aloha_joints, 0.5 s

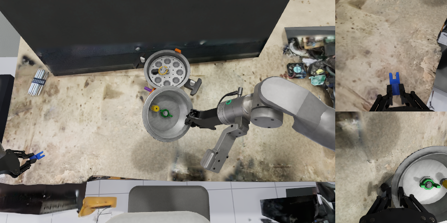R joints 134 53 -128 -118 17 -21 43, 349 -63 196, 12 53 -84, 20 82 54, 13. L joints -72 114 96 -96 -51 -7 -65, 270 445 64, 37 -61 -70, -85 -52 0, 14. Camera 146 0 849, 34 0 -94, 0 -100 0
[-1.252, 1.981, 1.674, -1.683, -0.894, -0.123, -1.134, 0.19, 2.334, 0.928, -2.232, -2.060, 0.292, -0.364, 0.756, 0.18]

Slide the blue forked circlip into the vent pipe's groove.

[-1.252, 1.981, 1.674, -1.683, -0.894, -0.123, -1.134, 0.00, 2.267, 1.069, -2.225, -2.113, 0.011, -0.550, 0.620, 0.00]
